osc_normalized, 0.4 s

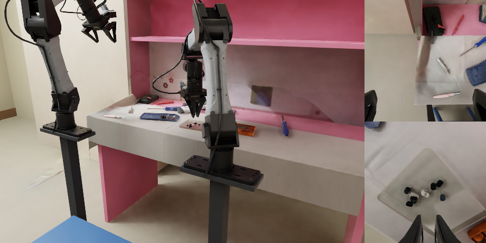R 277 -80 53, -2 -3 -100, 78 -62 1, 15. L 272 353 314, 51 -1 -86, 1 -100 2, 98. Camera -660 -584 373, 81 49 -31, 51 -86 0

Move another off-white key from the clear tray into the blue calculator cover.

[-0.011, -0.039, -0.228, -0.004, 0.112, 0.019, 0.67, 0.000, 0.000, 0.000, 0.000, 0.000, 0.000, -1.00]
